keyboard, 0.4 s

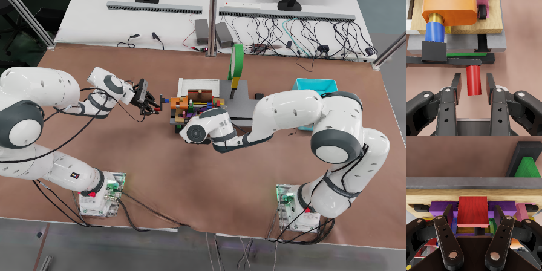R -15 943 519, 2 79 62, -100 0 3, 64. L -244 946 572, 64 77 -5, -6 -2 -100, 34. Camera 1113, 1 91 41, 100 -1 0

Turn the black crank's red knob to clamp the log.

L> a4 r5 x1
